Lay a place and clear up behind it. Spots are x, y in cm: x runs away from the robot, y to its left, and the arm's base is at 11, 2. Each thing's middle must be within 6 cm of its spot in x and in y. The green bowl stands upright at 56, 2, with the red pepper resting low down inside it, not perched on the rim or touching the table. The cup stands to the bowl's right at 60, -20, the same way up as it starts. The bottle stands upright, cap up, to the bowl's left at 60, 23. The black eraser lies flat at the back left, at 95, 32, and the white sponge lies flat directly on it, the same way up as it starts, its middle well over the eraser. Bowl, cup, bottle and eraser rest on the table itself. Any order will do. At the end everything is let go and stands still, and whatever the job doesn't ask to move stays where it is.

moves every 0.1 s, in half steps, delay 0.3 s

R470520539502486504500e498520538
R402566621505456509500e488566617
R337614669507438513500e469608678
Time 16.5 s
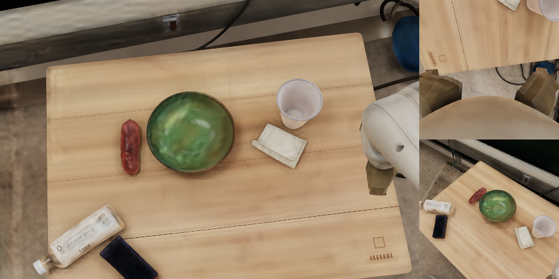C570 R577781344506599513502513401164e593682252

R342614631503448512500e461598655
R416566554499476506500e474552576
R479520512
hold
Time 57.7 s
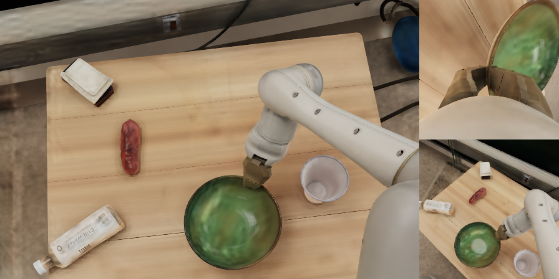C570 R517814335475583450539556573010e575708296

R504506502
hold
hold
hold
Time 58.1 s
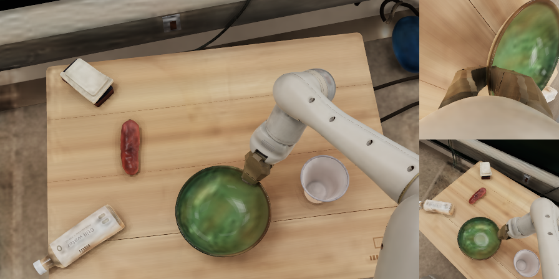C570 R517818338465582454551557564010e582718295

R500512500
R500524500
R500532500
R500532500
R500522500
R500516500e489498509
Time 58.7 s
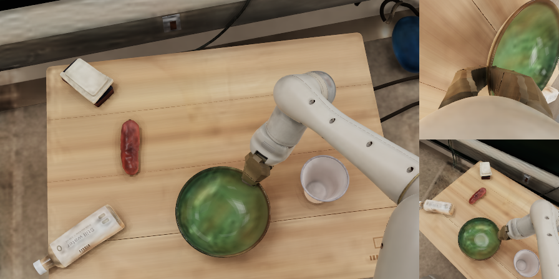C570 R517821338465582455550558564010e583719295

R500514502e489496509
R498506500500498498536
R498502500500498500536
R502504500500500498526
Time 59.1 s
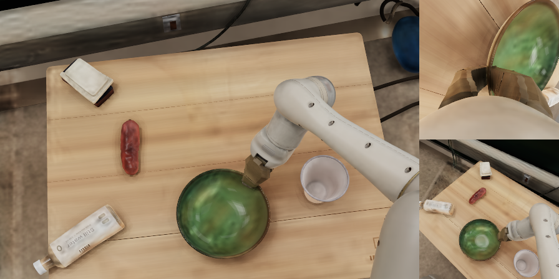C570 R517825338464582455551558564010e582721296

R502504502500500498506
R502504500
R502506500
R504504500
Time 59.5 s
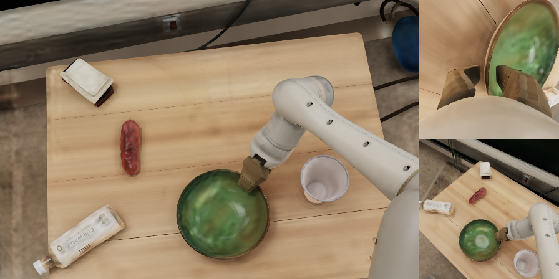C570 R516825338464581454550558564045e581720297

R513478513
R522454526
R528430543
R534420547
R501406534503504492535
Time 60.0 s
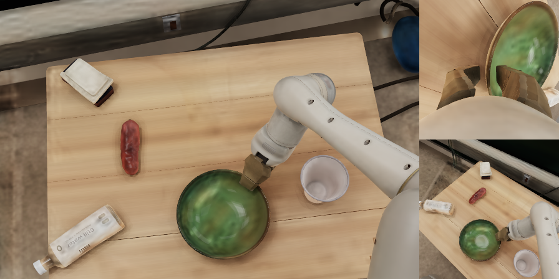C570 R518822340465581454550558564045e581719297

R466396519503508486535e454414496
R438396516504512478519e434400500
R428402521507516469500
R422412516509516469500
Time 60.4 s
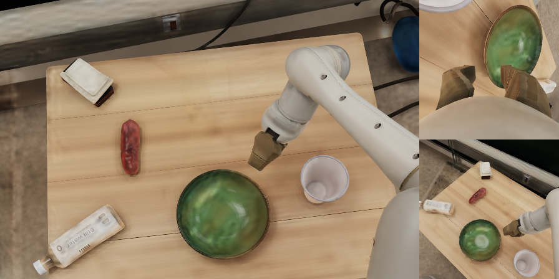C570 R521806347467583455554556562068e578711296

R430422513511516471500
R461454508508508485500
R484482502e480476496
Re490488499
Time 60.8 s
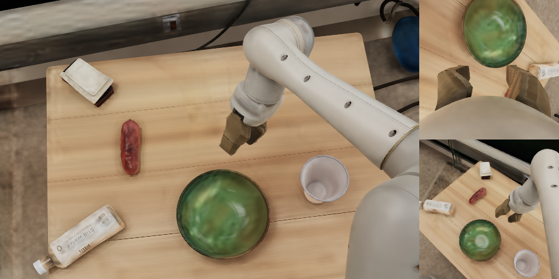C570 R508788350479590462573540555079e566695296

hold
hold
R496504502e496500502
R483514508503504494500e489506511
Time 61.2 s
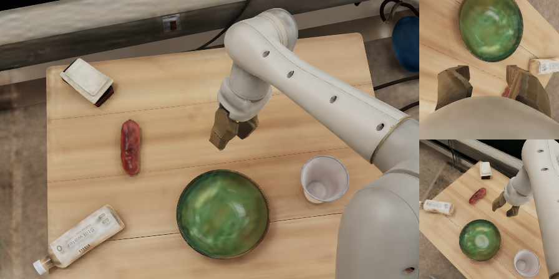C570 R505784351482592464576536554079e561690295

R466530515505508488500e478516522
R446544519505510486500e465526533
R431554523508514485500e454532542
R415562526510516483500e445538547
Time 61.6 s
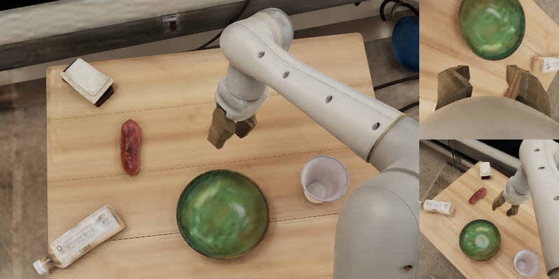C570 R503786352485593466579532553079e559691297

R403566523512516483500e437544548
R394568520514518485500e431546548
R390568517515520487500e427548545
R388568513515520489500e426548541
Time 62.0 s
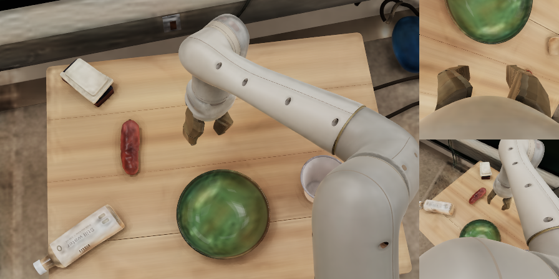C570 R490796358493597475588518544079e550697304

R389564507515518493500e426548535
R393556502515516495500e431544529
R404548497512516497500e439540524
R418540496512514499500e448534517
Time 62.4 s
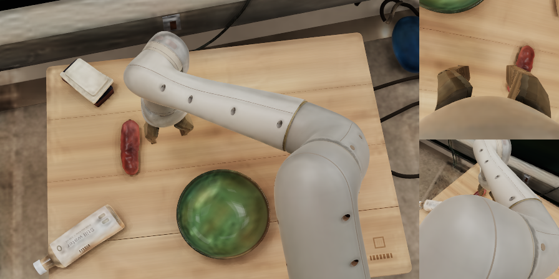C570 R469809363499599488596504529079e537706312

R438532494508508501500e461526512
R462520494504504500500e475516508
R484510496e490506503
R494504497
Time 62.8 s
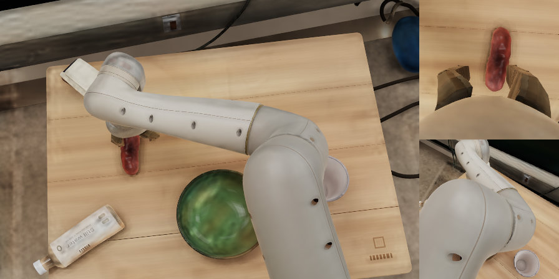C570 R452818364500600499598500517079e526713316

hold
hold
hold
hold
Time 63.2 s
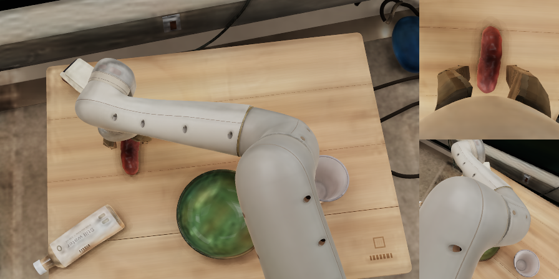C570 R449819364500600500599500516079e523715317

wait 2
R502512500
R502524500
R502530498
R500532498
R500532498
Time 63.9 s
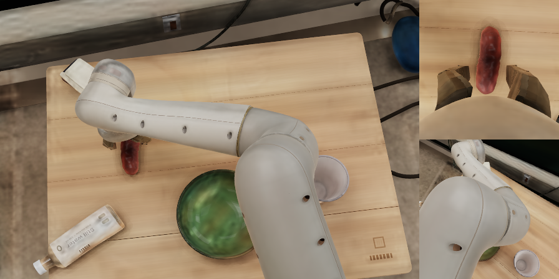C570 R449821363500600500599500516079e523716317

R502530498
R502530498
R502528498
R500522498
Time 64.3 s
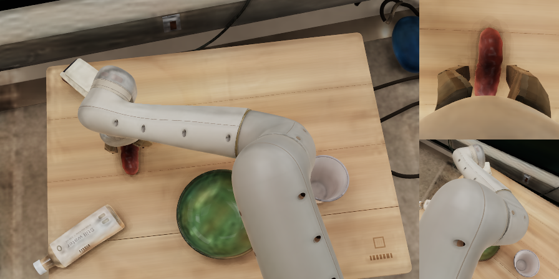C570 R449827363500600500599500516079e522719319

R502516500
R500508500500500500460
R502502502500500500460
R500500502500500500460
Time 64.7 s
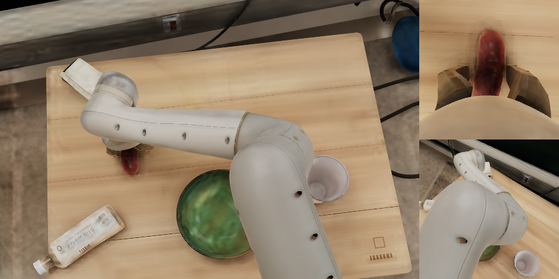C570 R449832363500600500599500516079e522721319

R500500502500500500460
R500500502500500500460
R502500502500500500460
R502500502500500500460
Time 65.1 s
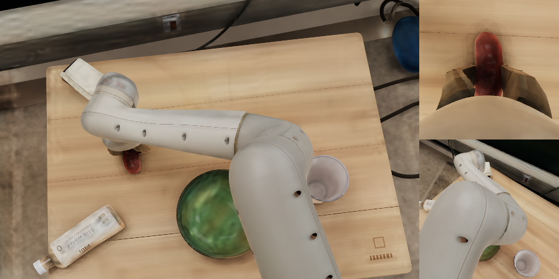C570 R449833363500600500599500516048e522722319

R500466500
R500432500
R513400491500510504490
R530388481499520506490
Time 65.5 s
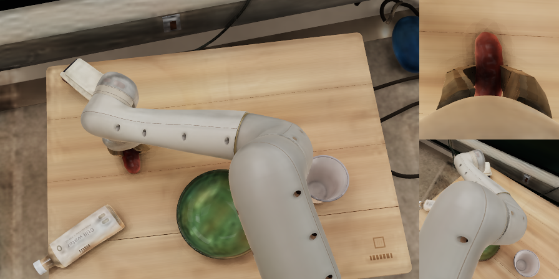C570 R449832363500600499599500516047e522721319

R546398478502528504490
R553414473502534504490
R534450485500520502490
R516478502
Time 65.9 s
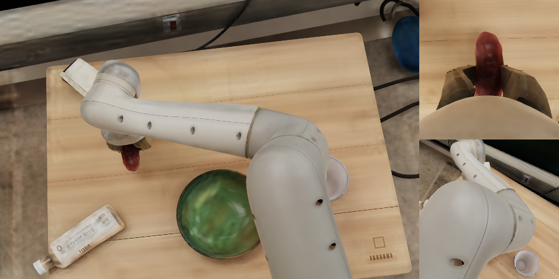C570 R452815359498600498600502506047e528712315

R502496500
hold
hold
hold
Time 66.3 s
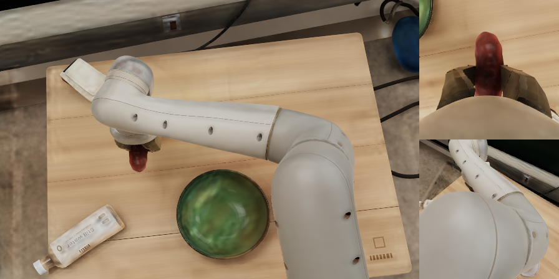C570 R458806356497600498600503494047e535705311

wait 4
R513500493500502500490e515496495
R547506474500510500490e546486482
R593510453502520500490e584476464
R633514431502528498490e614466443
R655514413502532498490e628462426
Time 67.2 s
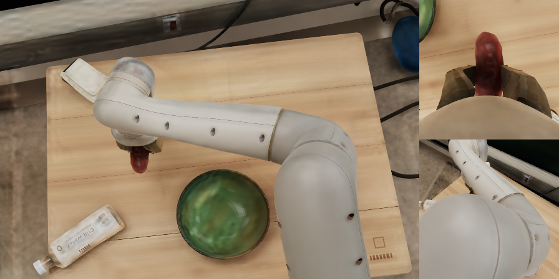C570 R460807354497600498600503493047e539704310

R656514403502532496490e625460414
R644514402500530496490e607464412
R615512415500522496490e584470424
R574508447500514498490e551482449
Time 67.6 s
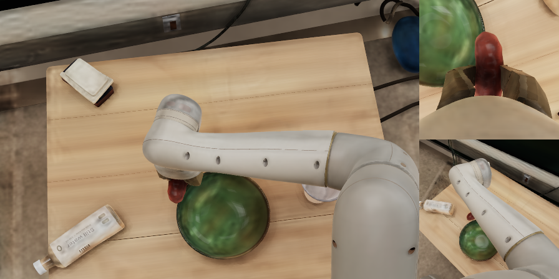C570 R484811337498600499597502474047e558698299

R532502481502506500490e522492476
R508498497
hold
hold
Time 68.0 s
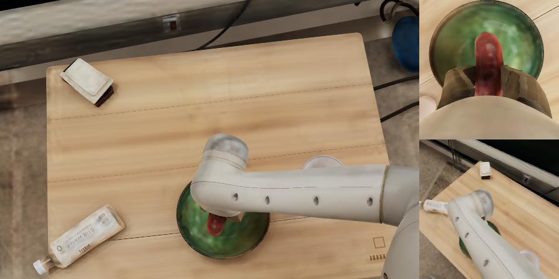C570 R503813322500600499592500462047e573693287

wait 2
R500512502
R500524500
R500534496
R500534496
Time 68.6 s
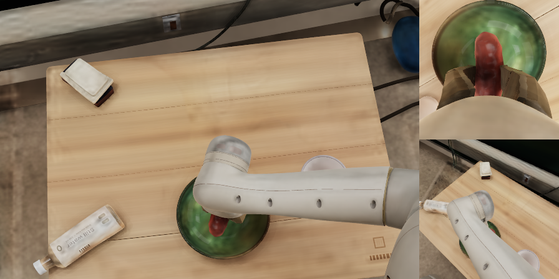C570 R504813322499600500592501461047e573693286

R500528498
R500528498
R500532498
R500534496
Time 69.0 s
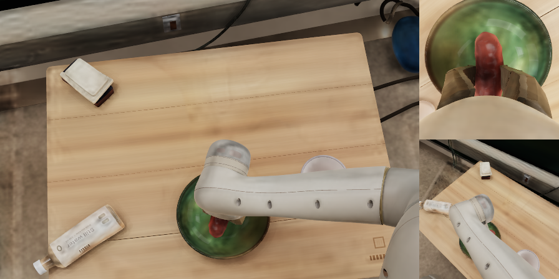C570 R504818323499600501592501461047e573696288

R498534496
R498528496
R500522496
R500518498
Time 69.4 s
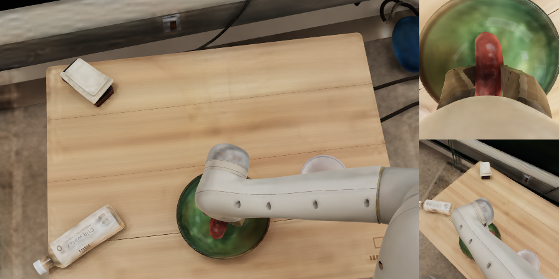C570 R504824323499600501592501461047e573699291

R500512498498500498525
R500506498498500500525
R500502498500500500520
hold
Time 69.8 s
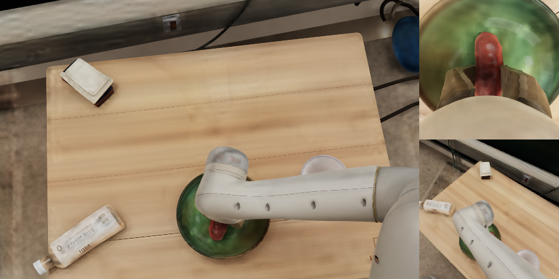C570 R504827323500600500592500461049e572701293

hold
hold
hold
R500466500
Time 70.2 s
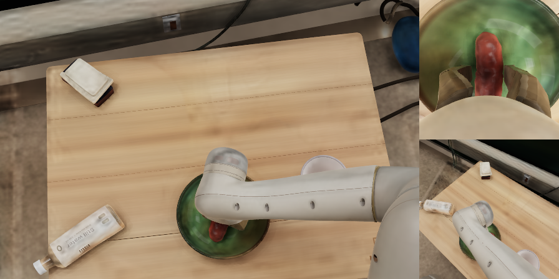C570 R504828322500600500592500461071e572701292

R500430500
R482400502502510496532
R464390500503518492532
R444404499505522490517
R436420496509528487500
R456454496507516493500
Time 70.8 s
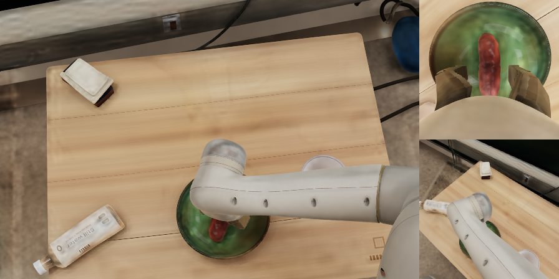C570 R502814321502600499590497456094e571694288

R476482500
R496498502
hold
hold
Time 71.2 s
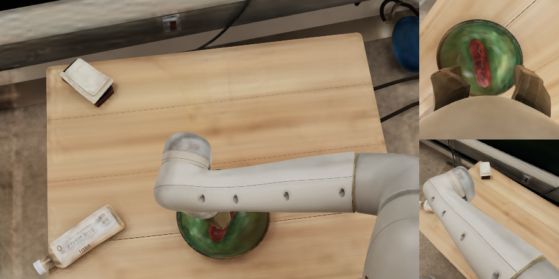C570 R494801320509600502582494443103e563687288

R490502501e491502507
R465506505500504498500e470506523
R433514507500510498500e437512546
R397524504502512496500e406518561
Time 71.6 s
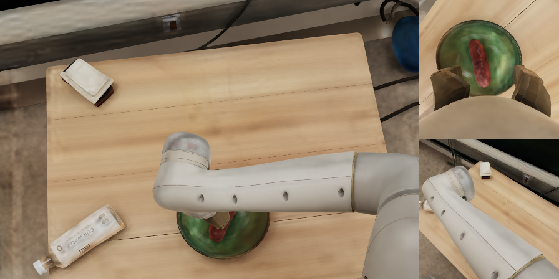C570 R493801320508600502582494443103e561687289

R370532497504512496500e375522570
R349536485504512496500e351524568
R336538474507514495500e332526558
R331538461509512495500e321528545
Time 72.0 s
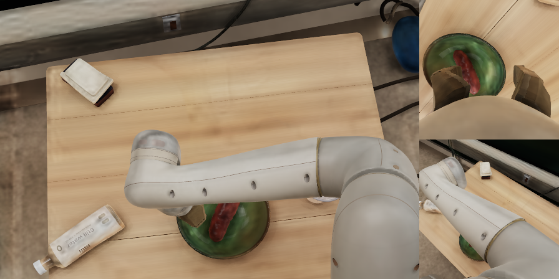C570 R479804322511599503575494434103e548689297

R336536450509510495500e325528527
R353534445509510495500e336526512
R373530443508506497500e358522498
R404524450506504499500e390516491
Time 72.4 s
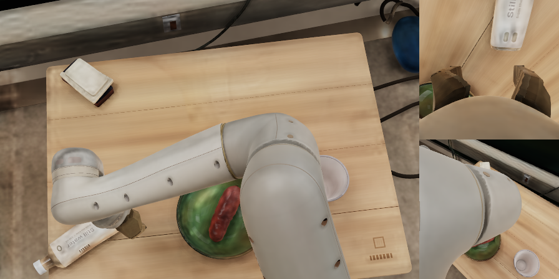C570 R448810318514599507564496423103e518694307

R443516468e433510491
R475508486e470506497
R494504495
hold
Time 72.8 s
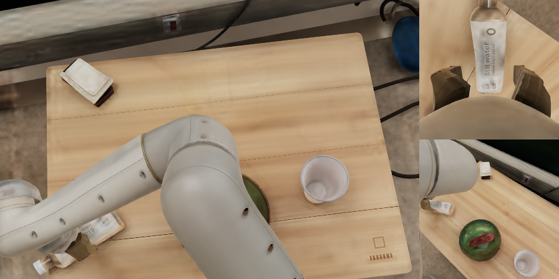C570 R426815309516598511558500419103e493698307

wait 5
R500512500502500500500
R500524500
R502530498
R502532500
